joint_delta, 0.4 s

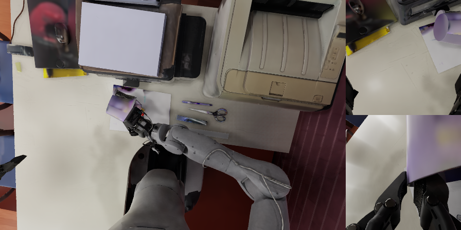R joints -38 -68 -2 -88 -7 -5 5, 296 189 115, 12 95 -30, 73 -28 -62, 7. L joints 120 -64 -163 -128 -4 -42 -80, 259 446 359, 76 -33 -55, -40 -92 -1, 121. Camera 438 -35 747, -14 3 -99, 8 -100 -5

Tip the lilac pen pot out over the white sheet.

R586426551497605651778493
